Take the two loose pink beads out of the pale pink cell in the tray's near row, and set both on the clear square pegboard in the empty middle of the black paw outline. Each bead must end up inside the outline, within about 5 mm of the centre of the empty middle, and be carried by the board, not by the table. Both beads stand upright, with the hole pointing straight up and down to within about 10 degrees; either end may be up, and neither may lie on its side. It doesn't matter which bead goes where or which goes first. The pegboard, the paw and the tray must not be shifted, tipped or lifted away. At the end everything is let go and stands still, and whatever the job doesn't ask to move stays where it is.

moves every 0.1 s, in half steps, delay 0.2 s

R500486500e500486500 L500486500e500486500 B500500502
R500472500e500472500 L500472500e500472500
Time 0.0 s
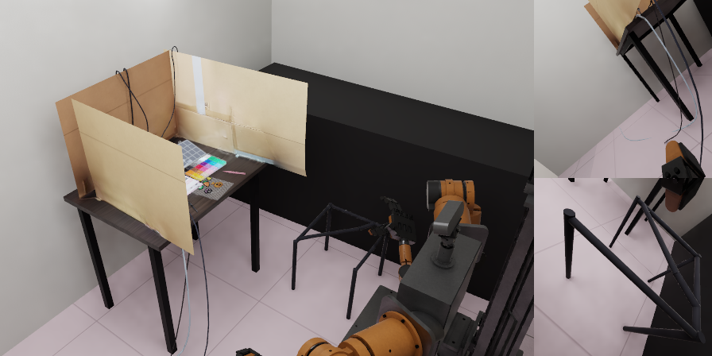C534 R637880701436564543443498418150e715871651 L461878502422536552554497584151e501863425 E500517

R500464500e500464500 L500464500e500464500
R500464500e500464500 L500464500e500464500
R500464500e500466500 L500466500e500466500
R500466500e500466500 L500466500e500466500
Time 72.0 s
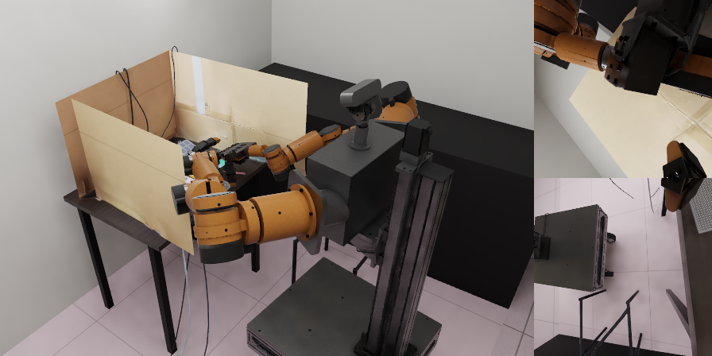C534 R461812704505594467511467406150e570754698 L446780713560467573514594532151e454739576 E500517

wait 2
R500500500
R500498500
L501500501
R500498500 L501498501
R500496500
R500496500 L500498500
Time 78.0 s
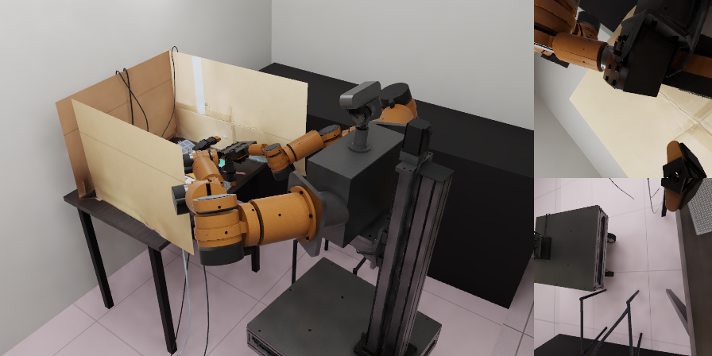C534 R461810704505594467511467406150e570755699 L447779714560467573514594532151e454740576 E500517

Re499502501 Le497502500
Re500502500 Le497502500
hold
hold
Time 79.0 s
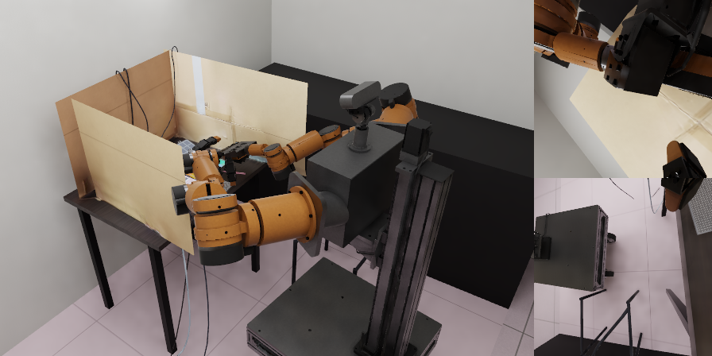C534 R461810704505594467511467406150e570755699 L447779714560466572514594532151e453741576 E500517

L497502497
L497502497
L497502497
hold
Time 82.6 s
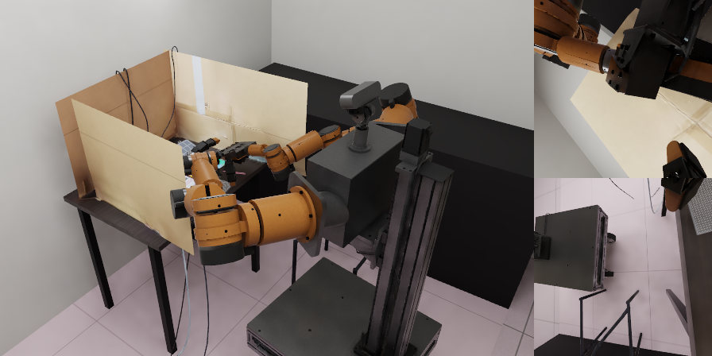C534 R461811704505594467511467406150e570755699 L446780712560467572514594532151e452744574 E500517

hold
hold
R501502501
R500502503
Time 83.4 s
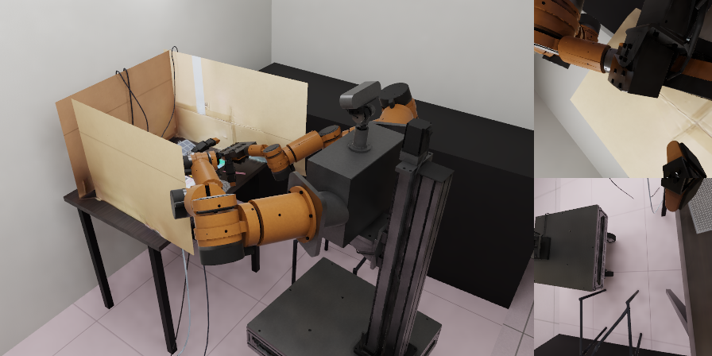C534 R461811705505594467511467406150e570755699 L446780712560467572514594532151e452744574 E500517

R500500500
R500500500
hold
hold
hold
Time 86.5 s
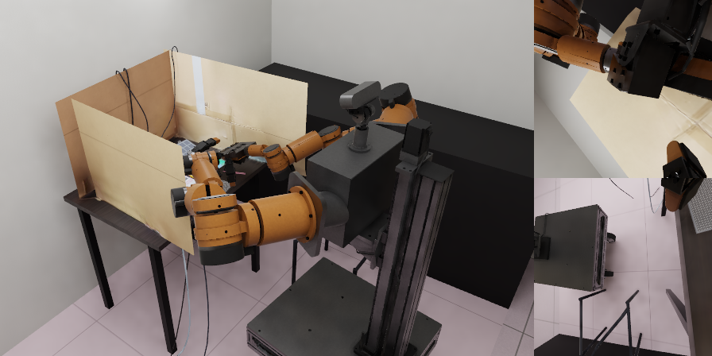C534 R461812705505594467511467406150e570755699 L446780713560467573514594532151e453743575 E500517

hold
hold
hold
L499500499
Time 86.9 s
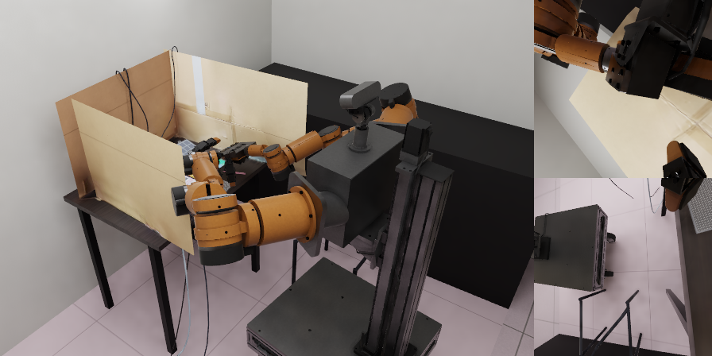C534 R461812705505594467511467406150e570755699 L447780713560467573514594532151e453741576 E500517

L497500497
L497502497
L497502497
hold
L497502500
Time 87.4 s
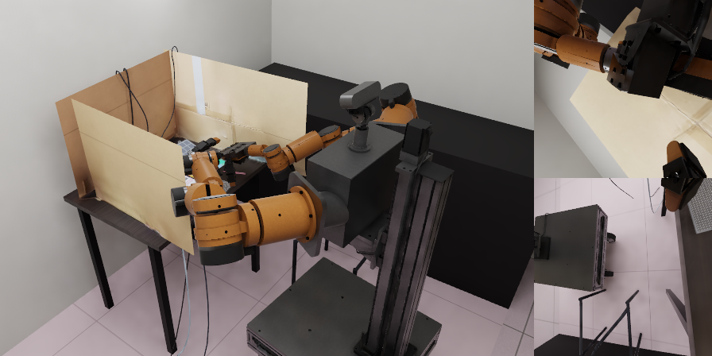C534 R461812705505594467511467406150e570755699 L446780713560467572514594532151e453742575 E500517

hold
hold
hold
hold
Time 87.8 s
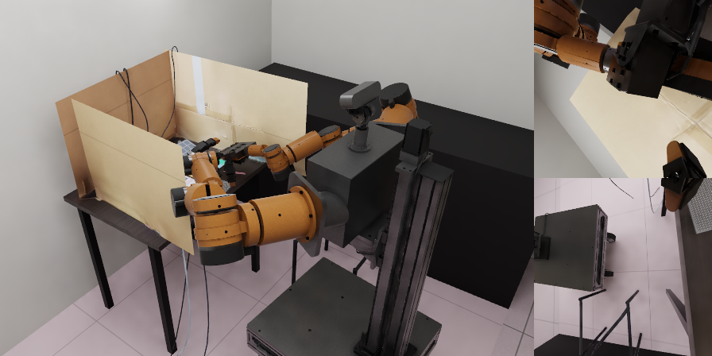C534 R461812705505594467511467406150e570755699 L446780713560467572514594532151e453743575 E500517

hold
L499500501
hold
L501500504
L503500506
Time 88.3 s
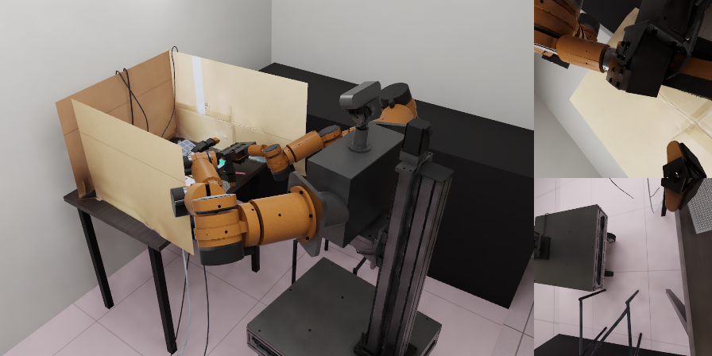C534 R461812705505594467511467406150e570755699 L446780713560467573514594532151e453742575 E500517

L503500503
hold
hold
hold
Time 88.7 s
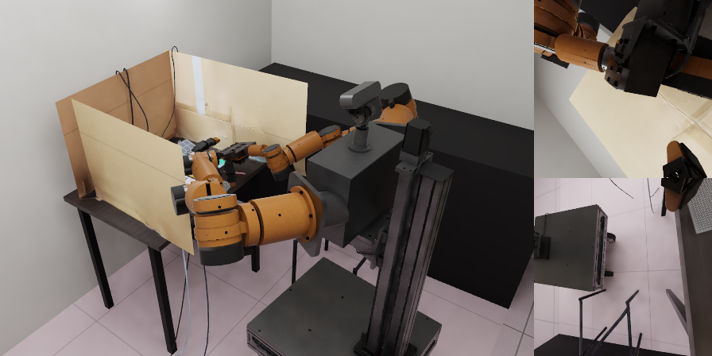C534 R461812705505594467511467406150e570755699 L446780714560467573514594532151e453740576 E500517

R500494500 L503494503
R500486500 L504486504
R500490500 L503490503
hold
hold
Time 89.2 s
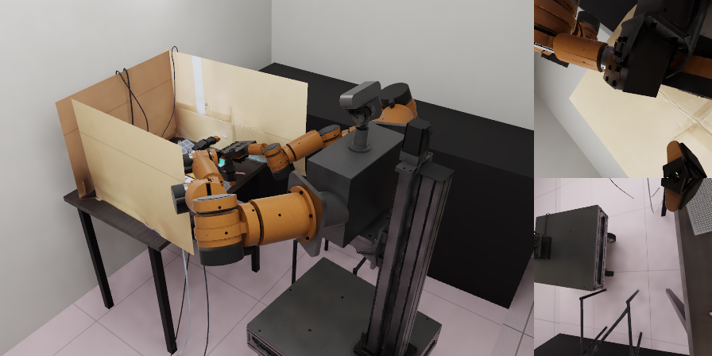C534 R461810705505594467511467406150e569755699 L446779714560467573514594532151e453739577 E500517

hold
B497499505
B493495510
B490492514
B487489515
B486487519
B485486521
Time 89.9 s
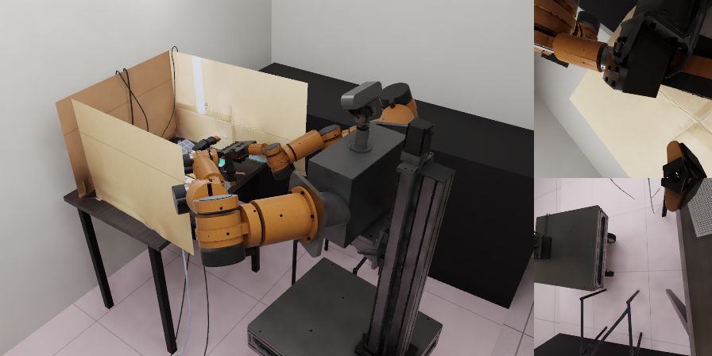C534 R461810703505594467511467406150e570755699 L447779713560467573514594532151e455739575 E500517

B485485521
B485485522
B485485522
B485485522
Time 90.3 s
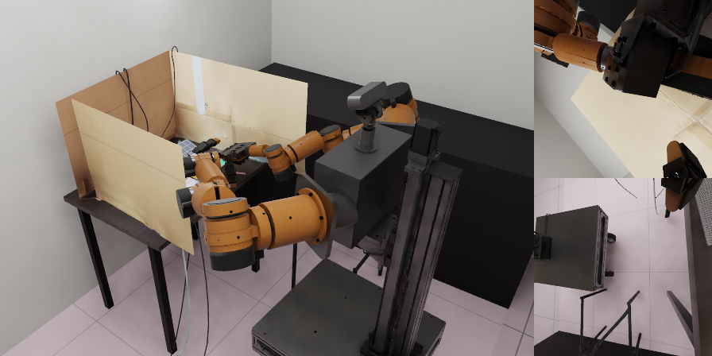C534 R461810699507594468514467407150e570755698 L447779708557467575513594532151e459739571 E500517

B484485522
B484485522
B484485522
B484485522
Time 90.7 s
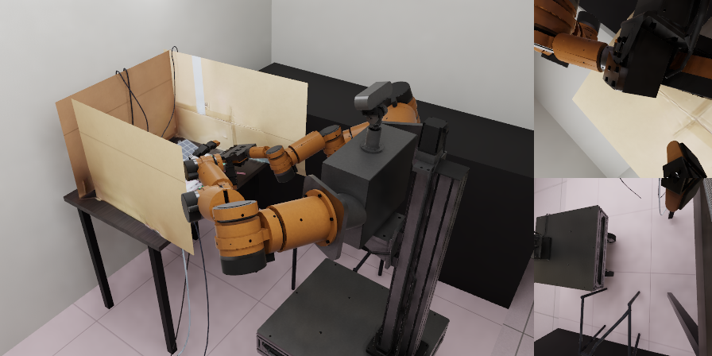C534 R462810695508594468518467407150e570755698 L447779703555467577512594533151e464739567 E500517

B485485522
B485485522
B485485522
B485485522
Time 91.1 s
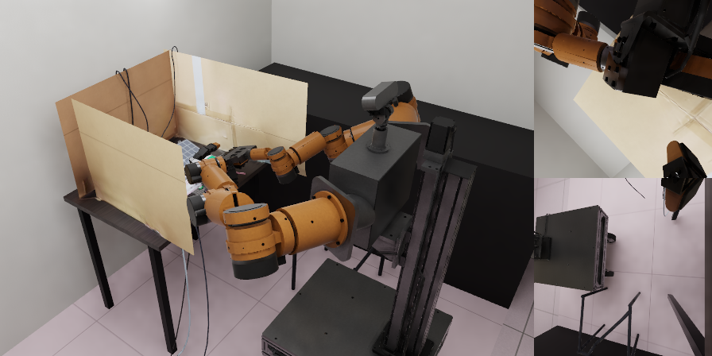C534 R462810691509594468521467408150e571755697 L447779699552467579510594533151e469739563 E500517

B484485522
B484485522
B484485522
B484485522
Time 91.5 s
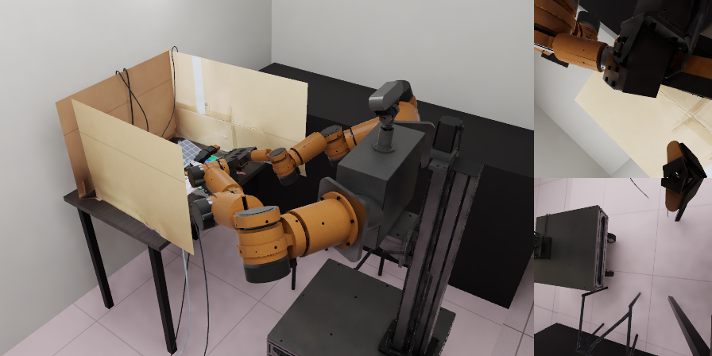C534 R463810686510594468524467409150e571755697 L447779694549467580509594533151e474739559 E500517

B485485522
B485485522
B485485522
B484485522
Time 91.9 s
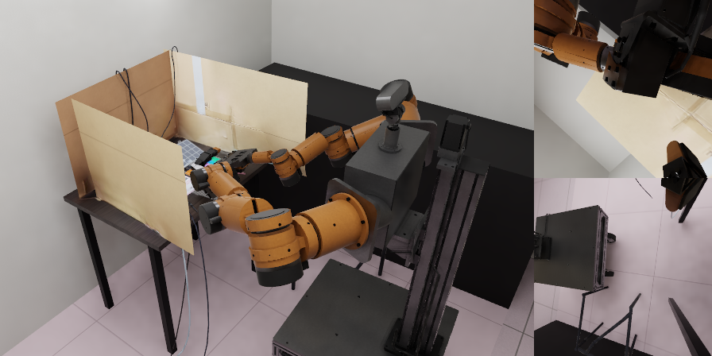C534 R464810682511594469527467410150e572755696 L448779689546467582508594534151e479739555 E500517

B484485522
B484485523
B484485522
B484485522
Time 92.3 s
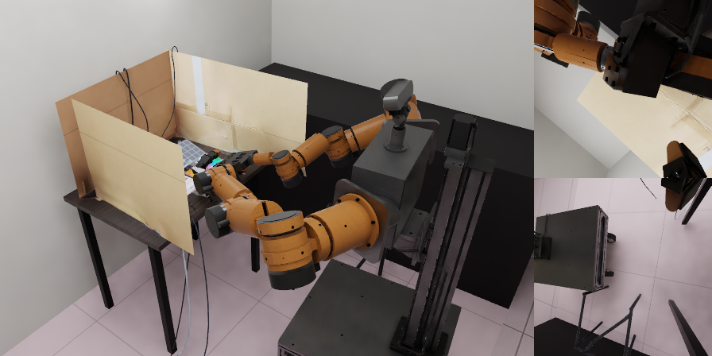C534 R465810678512594469530467411150e572755696 L449779684543467584507594534151e485739551 E500517

B484485522
B484485522
B488488517
B492491512
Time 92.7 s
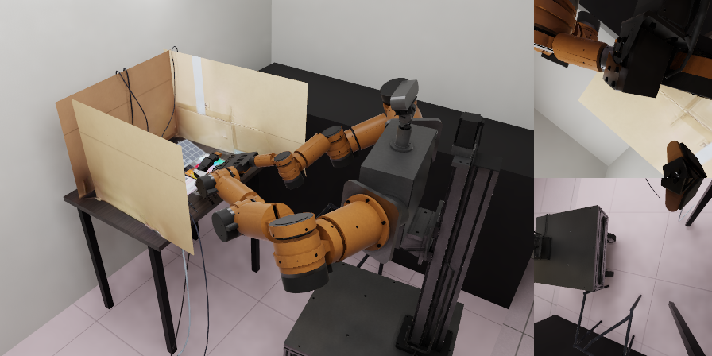C534 R466810673513594470533467412150e572755695 L450779679540467585506594534151e490739548 E500517

B495494508
B497497505
hold
hold
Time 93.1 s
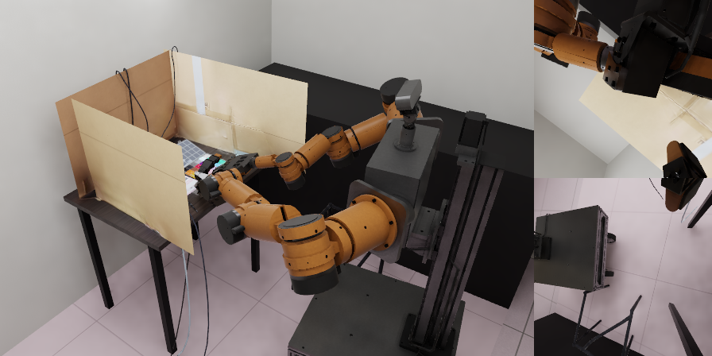C534 R466810671514594470536467413150e572755695 L450779676538467586505594534151e494739546 E500517

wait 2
B496494501
B494491501
B494491501
B495492501
B496494500
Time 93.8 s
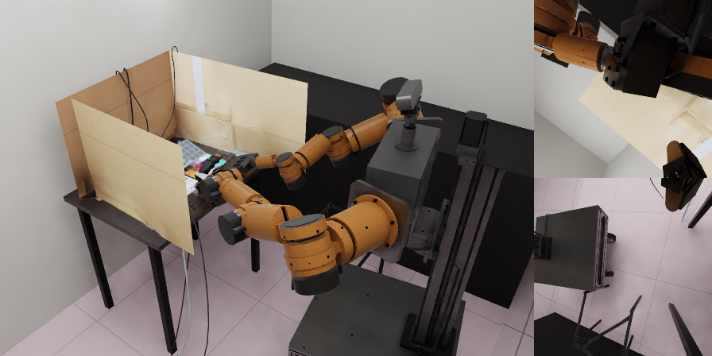C534 R467810671514594470536467413150e573755695 L451779676538467586505594534151e495739545 E500517

hold
hold
hold
hold
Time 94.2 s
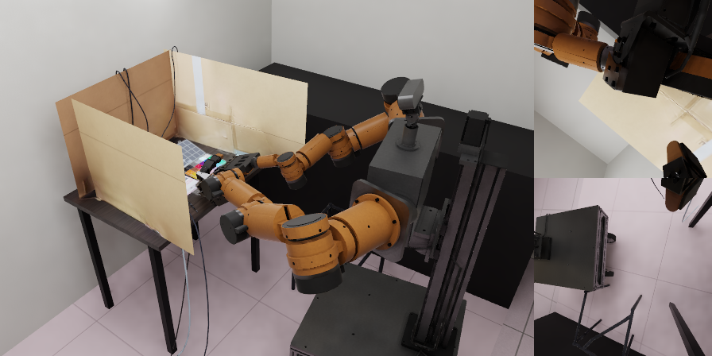C534 R468810671514594470536467413150e574755696 L452779677538467586505594534151e496739546 E500517

B497497500
hold
R500508500 L501508502
R500516500 L504514503
R500510500 L503508501
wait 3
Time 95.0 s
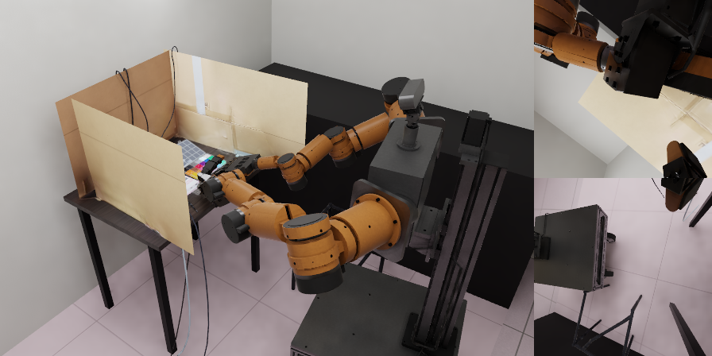C534 R469811671514594470536467413150e575755695 L453780677538466586505594534151e497737547 E500517

hold
L499502498
L498502496
L498502496
L498502496
L498502496
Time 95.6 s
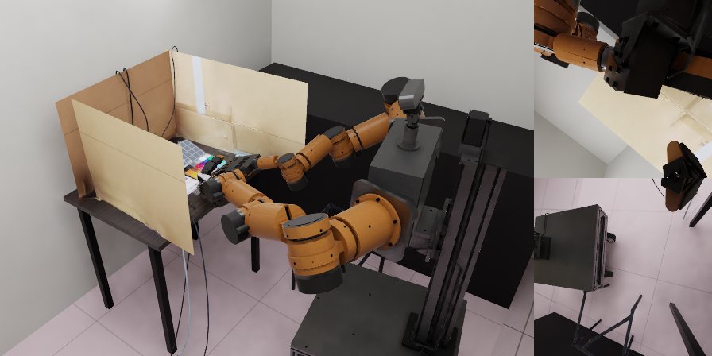C534 R469811671514594470536467413150e575755695 L453780677538467586505594534151e497739546 E500517

L498502496e505520496
L498502496e505520496
L500502496
R501500502 L500500496
